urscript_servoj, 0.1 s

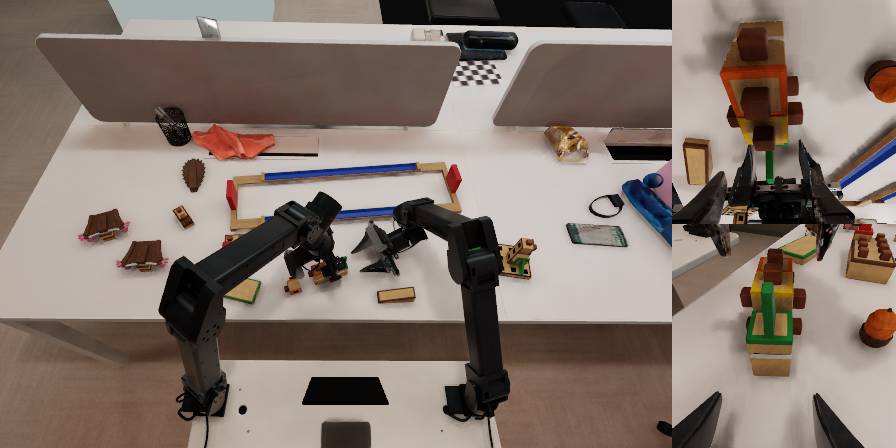R joints 15 137 95 -62 -68 -106, 345 -43 28, -34 87 -35, 93 36 0, 54. L joints -35 105 84 -49 10 -149, 318 26 101, 14 -34 -93, 93 36 1, 54. Camera -93 41 915, 53 -2 -85, 0 -100 2
servoj([0.2647, 2.3948, 1.6646, -1.0747, -1.1928, -1.8427]) # right
rq_move(98) # right
servoj([-0.6120, 1.8286, 1.4711, -0.8607, 0.1703, -2.6035]) # left
rq_move(97) # left

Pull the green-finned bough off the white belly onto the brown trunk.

servoj([0.3009, 2.3508, 1.5883, -0.9307, -1.1992, -1.7268]) # right
rq_move(99) # right
servoj([-0.6237, 1.8846, 1.4535, -0.7879, 0.1752, -2.6168]) # left
rq_move(99) # left
